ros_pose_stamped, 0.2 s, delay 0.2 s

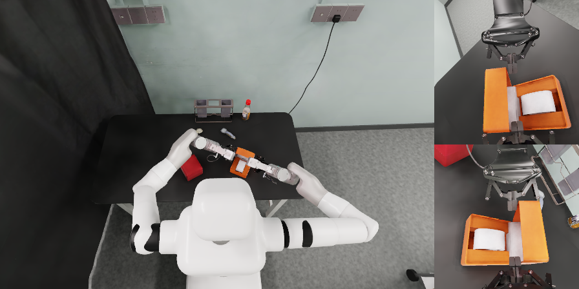R 415 -194 116, 60 48 -64, 80 -38 47, 0. L 461 -103 115, 1 -77 -63, -79 39 -48, 0. Camera -111 23 1227, 50 -2 -87, -3 -100 1
right_pose: {position: {x: 0.4150, y: -0.1942, z: 0.1164}, orientation: {x: -0.712, y: -0.558, z: -0.426, w: 0.002}}
right_gripper: {position: 0.0000}
left_pose: {position: {x: 0.4606, y: -0.1030, z: 0.1145}, orientation: {x: 0.397, y: -0.812, z: 0.387, w: 0.185}}
left_gripper: {position: 0.0000}

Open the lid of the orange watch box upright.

right_pose: {position: {x: 0.4334, y: -0.2034, z: 0.1218}, orientation: {x: -0.712, y: -0.556, z: -0.429, w: 0.007}}
left_pose: {position: {x: 0.4780, y: -0.1108, z: 0.1192}, orientation: {x: 0.399, y: -0.810, z: 0.385, w: 0.190}}
